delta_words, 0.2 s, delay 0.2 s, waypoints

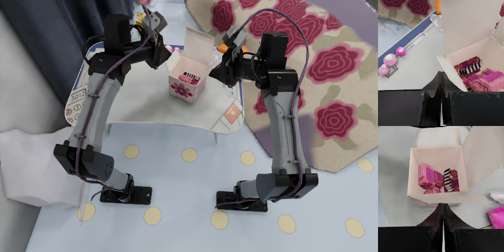R 83 515 482, -83 29 47, 50 3 86, 0. L -56 512 558, 76 27 59, 61 0 -79, 0. Camera 638, 2 87 49, 100 -2 0

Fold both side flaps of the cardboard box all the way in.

R left 30 up 9 away 22 tipaway 2 cw 1 tipleft 1 L right 29 up 5 near 19 tipaway 1
